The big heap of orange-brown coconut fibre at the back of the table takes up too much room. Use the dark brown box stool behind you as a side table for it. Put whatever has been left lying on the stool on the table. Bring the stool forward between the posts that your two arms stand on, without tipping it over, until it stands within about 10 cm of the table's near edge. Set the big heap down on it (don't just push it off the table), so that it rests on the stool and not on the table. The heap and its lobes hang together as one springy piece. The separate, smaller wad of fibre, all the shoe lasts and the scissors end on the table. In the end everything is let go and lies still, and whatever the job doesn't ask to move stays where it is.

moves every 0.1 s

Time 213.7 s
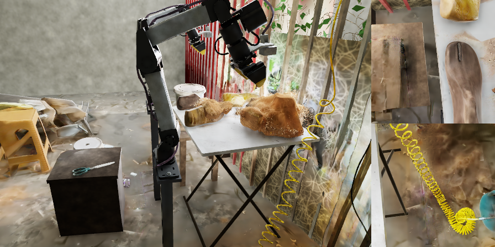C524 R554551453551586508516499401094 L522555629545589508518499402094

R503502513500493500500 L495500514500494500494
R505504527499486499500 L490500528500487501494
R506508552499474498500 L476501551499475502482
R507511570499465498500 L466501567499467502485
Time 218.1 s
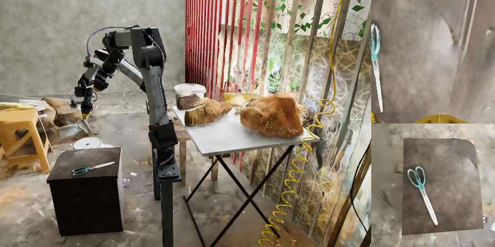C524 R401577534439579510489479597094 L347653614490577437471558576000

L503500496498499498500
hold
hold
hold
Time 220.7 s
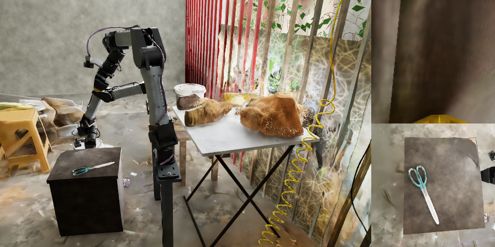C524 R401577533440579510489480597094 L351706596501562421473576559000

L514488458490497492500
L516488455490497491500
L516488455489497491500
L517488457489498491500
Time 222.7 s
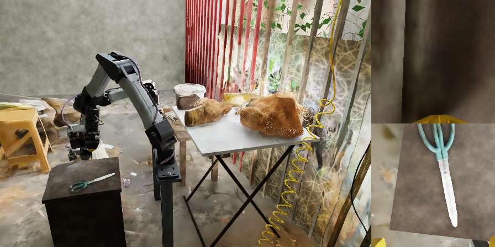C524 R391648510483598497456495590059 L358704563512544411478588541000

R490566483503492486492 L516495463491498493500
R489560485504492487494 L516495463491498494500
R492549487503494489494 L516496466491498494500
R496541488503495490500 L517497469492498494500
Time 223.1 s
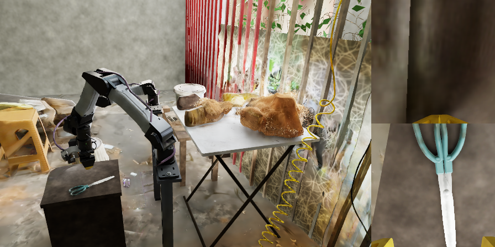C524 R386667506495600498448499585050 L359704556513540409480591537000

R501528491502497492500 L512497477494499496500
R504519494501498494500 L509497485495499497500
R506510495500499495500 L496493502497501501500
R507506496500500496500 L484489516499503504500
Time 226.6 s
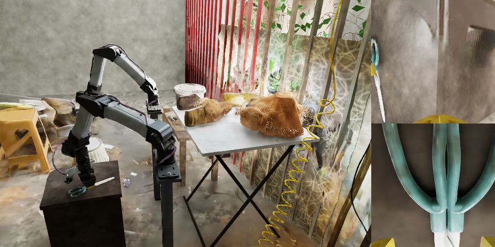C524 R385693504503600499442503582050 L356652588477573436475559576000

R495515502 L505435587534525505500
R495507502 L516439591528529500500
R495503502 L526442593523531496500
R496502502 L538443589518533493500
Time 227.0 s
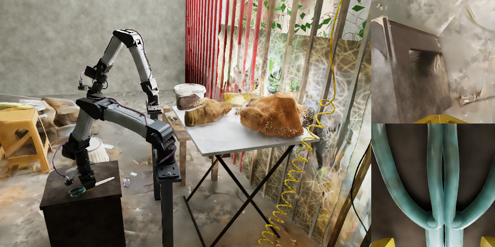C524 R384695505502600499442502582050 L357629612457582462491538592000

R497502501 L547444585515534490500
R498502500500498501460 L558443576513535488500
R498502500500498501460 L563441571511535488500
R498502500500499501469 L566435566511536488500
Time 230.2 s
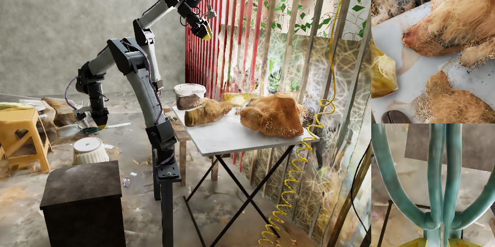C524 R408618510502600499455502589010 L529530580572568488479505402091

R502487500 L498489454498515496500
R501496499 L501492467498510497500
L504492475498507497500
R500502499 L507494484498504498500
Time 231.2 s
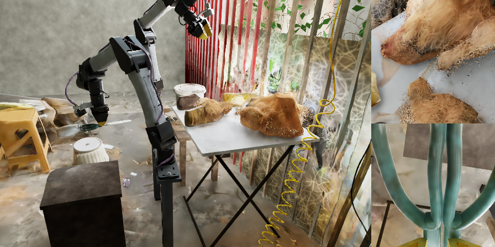C524 R408615510501600500455501589010 L527528571572566480469505405093

R500502500 L506496491498502499500
R500502500 L503496494498502498500
R500502500 L500496498
R500502499 L499497499
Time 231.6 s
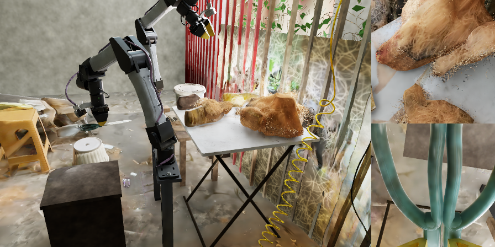C524 R408615510501600500455501590010 L529527569572565477467503406093

R500502500 L498499501
R500502499 L497500502
L497500502
L498501502
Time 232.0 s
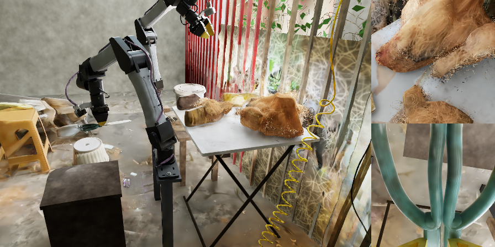C524 R408615510501600500455501590010 L529526569573564477467503406093

L499502501
L500503500
L501503500
L501503500
L501503500
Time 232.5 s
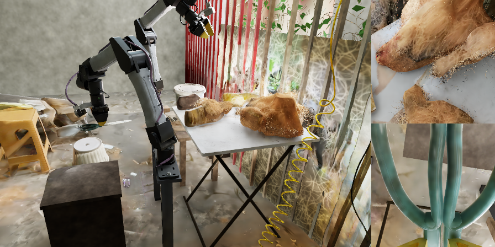C524 R408615510500600500455500590010 L528527569573565477467503406093

L501502500
hold
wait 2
R510495510500507500490
R520489520500514500490
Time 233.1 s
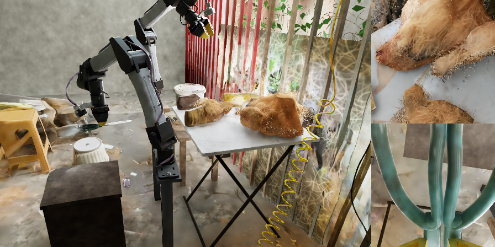C524 R409615511500600499458501591010 L529527569573565477467504406093

R540480535500525500490
R554470543501533500490
R563460544502537501490
R565451541504539502490
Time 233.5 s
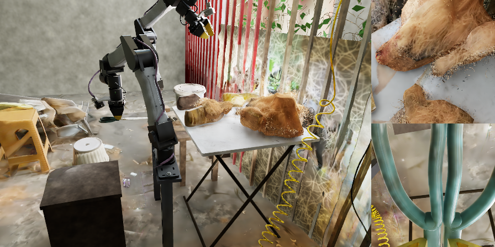C524 R427612525501600497491503600010 L529527569573565477467504406093

R566448534505539502490
R568450528504539502490
R571453519503539501490
R572454514502539501490
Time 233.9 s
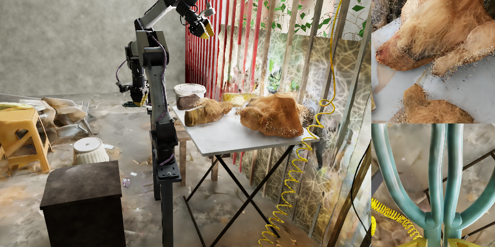C524 R451600536499600500534500594010 L529527569572565477467504406093

R572457506502539500490
R571459501503539500490
R571467495502540500490
R570472494502540500490
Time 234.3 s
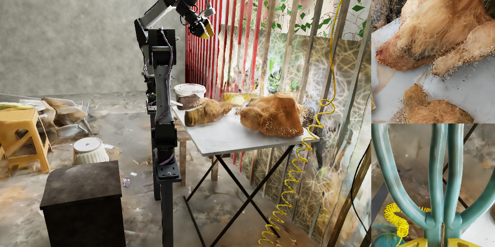C524 R475592538499600501570500571010 L529527569572565477467504406093

R569481494502540500490
R568486495502540499490
R567493492502539499490
R566498490502540499490
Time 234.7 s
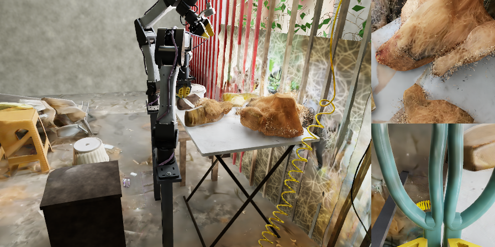C524 R499591535499600500594501534010 L529527569572565477467504406093

R565503485501540499490
R564509482501540499490
R563513476500540499490
R562515473500540499490
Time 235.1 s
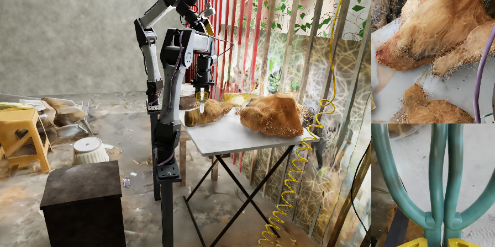C524 R520594527499600499600501491010 L529527569572565477467504406093

R558520471500538499490
R553526470500536499490
R539539478500527499490
R527548488500519499490
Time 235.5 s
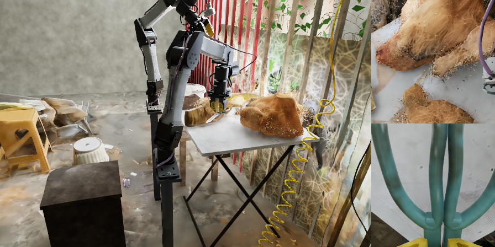C524 R536604516497600498590502456010 L529527569572565477467504406093

R516553499501510498490
R511554506502505497490
R510547509504503496490
R510539510504501495490
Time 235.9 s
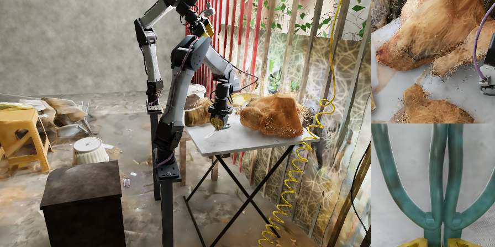C524 R536621514495600496587502451010 L529527569572565477467504406093

R511529511504501495490
R510523510504501495490
R509518507503501496490
R507515505502501497490
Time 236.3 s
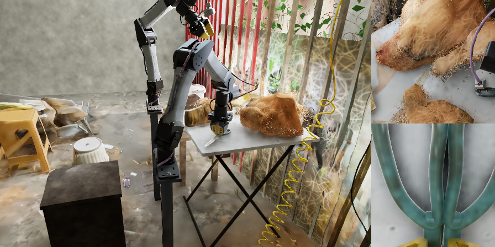C524 R537629515497600498587501450010 L529527569572565477467504406093

R506509504501500497490
R504506503
R503504500500500499522
R502504499499501499522
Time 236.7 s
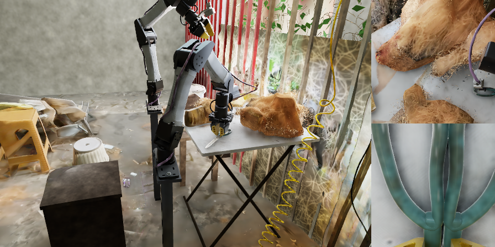C524 R538630516499600500587501450022 L529527569572565477467504406093

R502504499499501499517
R501504499
R502503498
R502502498
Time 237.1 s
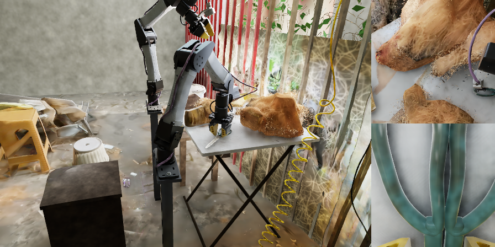C524 R538631516499600500587501450031 L529527569572565477467504406093

R501501499
hold
hold
hold
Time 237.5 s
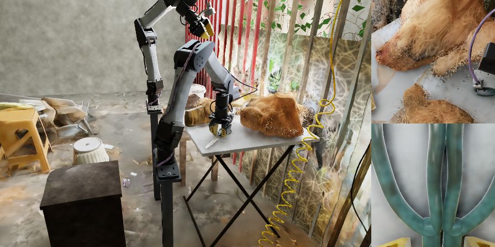C524 R538631516499600500586500450031 L529527569573565477467504406093

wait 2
R500485500
R500470500
R500446500
R502424503
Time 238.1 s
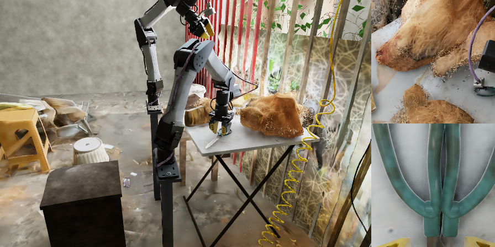C524 R538628516497600497586501450031 L529527569573565477467504406093

R492413510505500497500
R478414514506500497500
R444433527509500498493
R419450540513501498493
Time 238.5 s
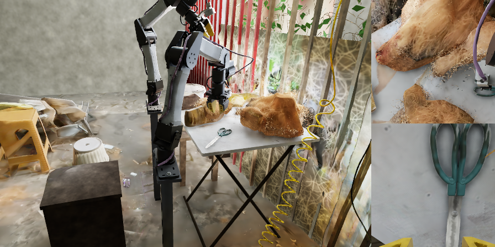C524 R532603525504600506587499451026 L529527569573565477467504406093

R400461541517502499490
R395465537521505500494
R395471528523507503490
R396476525525508505493
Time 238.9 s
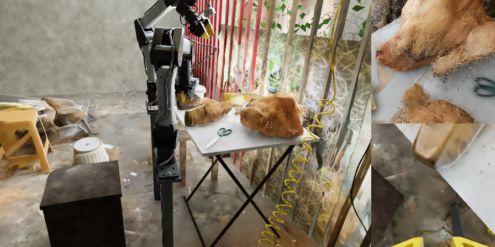C524 R495596534503598520590506457014 L529527569573565477467504406093

R396491524524505508494
R397502526522503509500
R401517531520499511500
R403526535519496512500
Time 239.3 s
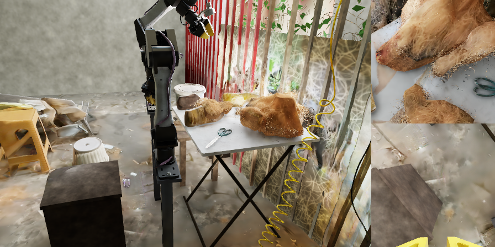C524 R459601538494594533592518465011 L529527569573565477467504406093

R405539532516494513500
R404545526513491513500
R401543516513489514500
R397540510513488516500
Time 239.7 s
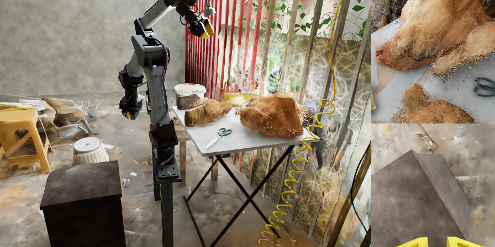C524 R430622539482592535594526478011 L529527569573565477467504406093

R395538499511487517500
R394537491510487518500
R396536481508486518500
R395533476507486519500
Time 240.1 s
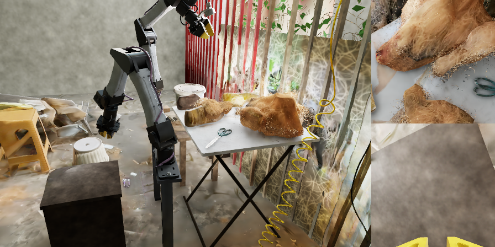C524 R401642529469590532594534495011 L529527569573565477467504406093

R395529470506487520500
R394526465505487521500
R400525456504487520500
R405526450502487519500
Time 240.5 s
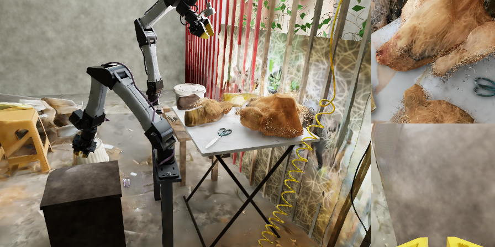C524 R374659512455585525589544510011 L529527569573565477467504406093

R417523449501489518500
R425519449500490516500
R438513456500492515500
R445509460500493514500
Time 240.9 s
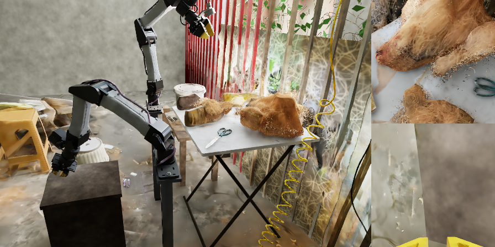C524 R355671494445581518583552520011 L529527569573565477467504406093

R455504469500495512500
R462502474500496510500
R470497484500497509500
R476494490500498508500
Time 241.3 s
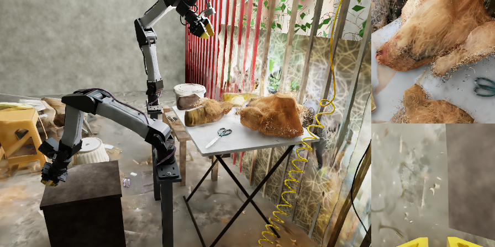C524 R348676485441579514580556523011 L529527569573565477467504406093

R481491497500499507500
R483490499501499507500
R484490499501499506500
R485490499501499506500
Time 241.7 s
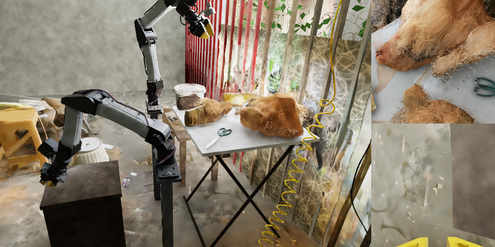C524 R347676485440579514579557522011 L529527569573565477467504406093

R485490499501499506500
R486491499501499506500
R487492499501499505500
R492494499501499503500
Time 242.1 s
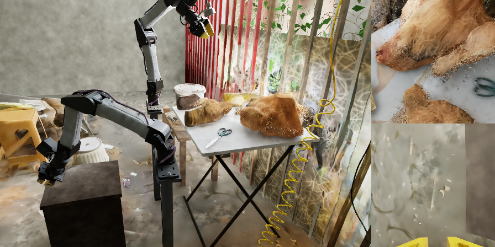C524 R345674485437576514577559523011 L529527569573565477467504406093

R496497500
hold
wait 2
R490513501
R480525502
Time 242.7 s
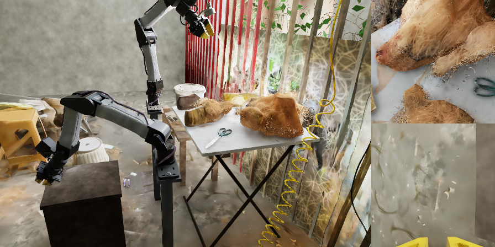C524 R341674485435574515575562523011 L529527569573565477467504406093

R469543502
R468557501499500497500
R471558501499500495500
R476555503499501494500
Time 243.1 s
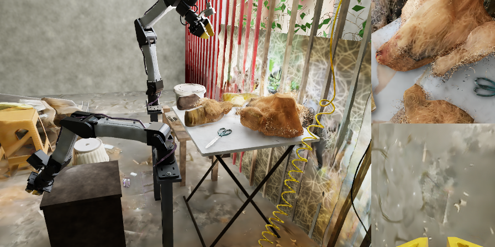C524 R326690487431571515572565525011 L529527569573565477467504406093

R488540503498501493500
R497527503498502493500
R513521502498502490500
R520518503498502490500
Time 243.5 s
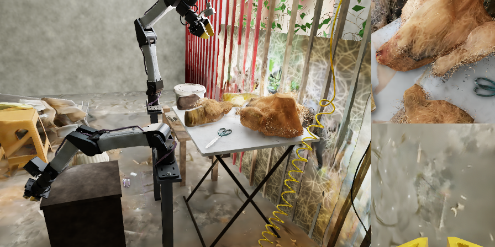C524 R323698487433573514574563524011 L529527569573565477467504406093

R536531502498502485500
R549544502497503480500
R564555501497504473500
R583572499496504465500
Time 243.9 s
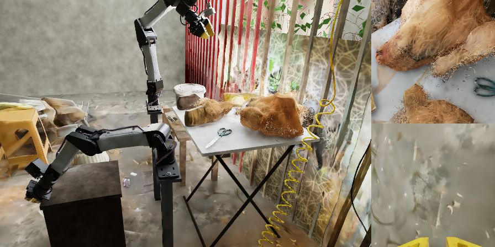C524 R324699487433573514574563524010 L529527569573565477467504406093

R601580496495504459500
R618588494495503454500
R625586492496501453500
R629584492496500452500
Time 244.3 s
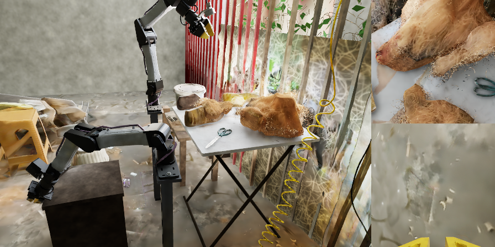C524 R328700486436576513576559526009 L529527569573565477467504406093

R627580492497500454500
R624576493497500456500
R623573493497500457500
R620569494498499459500
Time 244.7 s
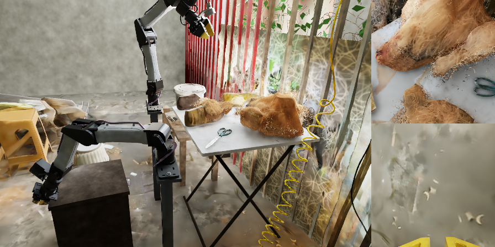C524 R335701484440580511578554531008 L529527569573565477467504406093

R618566495498499460500
R615562496499499461500
R613559497499499461500
R611556498500499462500
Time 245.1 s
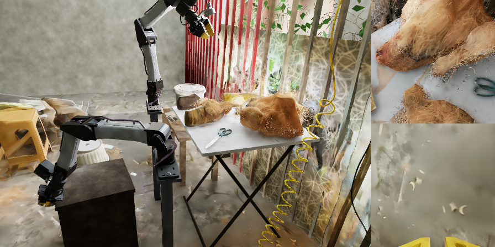C524 R342702482444582509579550536008 L529527569573565477467504406093

R610553499500499463500
R608549501501499464500
R605546502501499465500
R603543503502499466500
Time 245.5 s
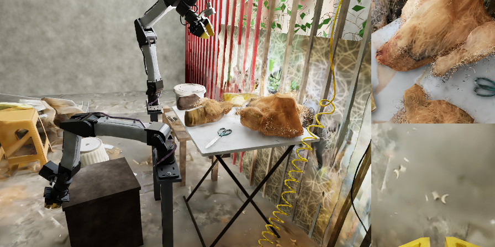C524 R350703480448585508579544542009 L529527569573565477467504406093

R598540505502499467500
R594538506502500468500
R579534508501501472500
R567529509501502476500
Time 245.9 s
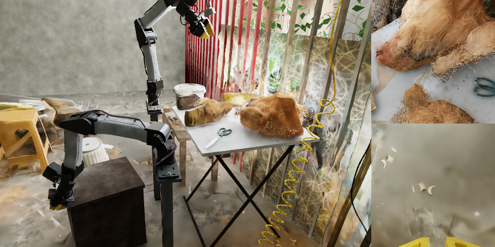C524 R355704478451587507579540546009 L529527569573565477467504406093

R522506505501501490500
R481483500501498504500
R491466508501499503500
R498448516
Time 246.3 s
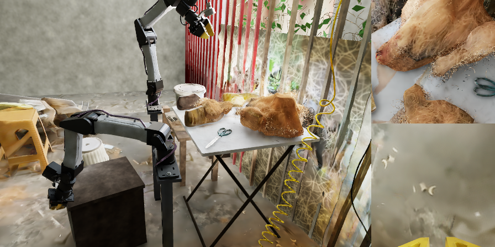C524 R356703478452587506579540547009 L529527569573565477467504406093

R499437533498500506500
R488430549496500512500
R482440561493500516500
R486453560492499516500
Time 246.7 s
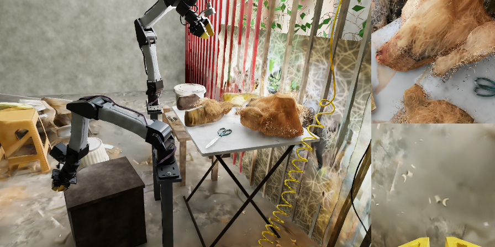C524 R354687494443582505576550542009 L529527569573565477467504406093

R484467549493497511500
R477470541496496508500
R479477522498495505500
R493492503498495500500
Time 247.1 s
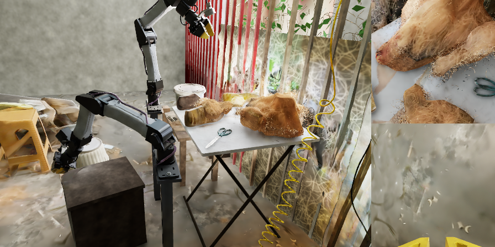C524 R345676510433574504568560542009 L529527569573565477467504406093

R510510491496496495500
R514513491496497493500
R512511493497498495500
R510509494497499496500
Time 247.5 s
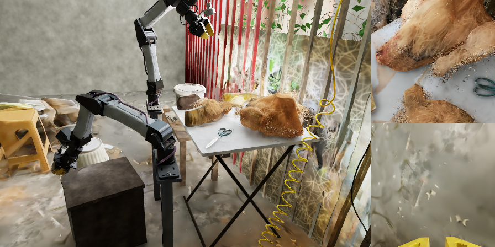C524 R346677508435576501569559542009 L529527569573565477467504406093

R508507496498499497500
R507506497
R505505498
R504503500
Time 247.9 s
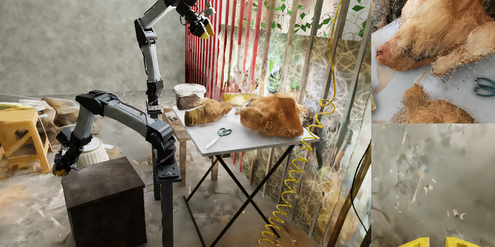C524 R348679507436577499570558542009 L529527569573565477467504406093

R502501501
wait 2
R498498501
R499498501
R499498501
R499498501
R498498500
R498498500
R499499501
R499499501
R492508504
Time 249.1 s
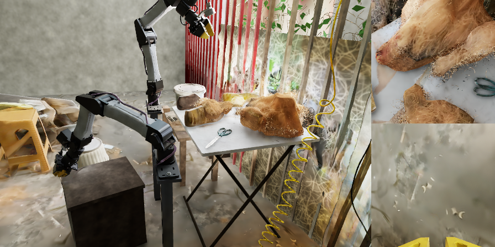C524 R348679507437577499570558542009 L529527569573565477467504406094

R485518506500501502500
R475532511499502503500
R472542511498502502500
R473541508497502501500
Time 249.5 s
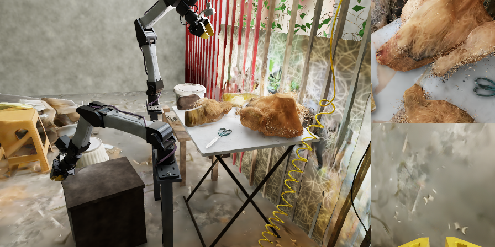C524 R340690511434575500568560542009 L529527569573565477467504406094

R475536503497502499500
R483523499497501498500
R489514497497501498500
R503510496497501496500
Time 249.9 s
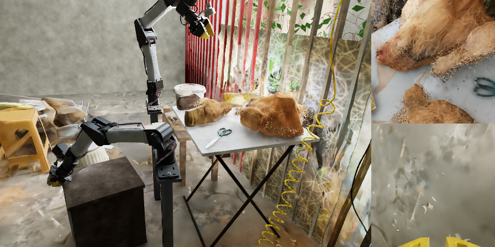C524 R335698513433574500568561541009 L529527569573565477467504406094

R511510499497502495500
R529526500496504489500
R546542501495506481500
R565558500494509473500
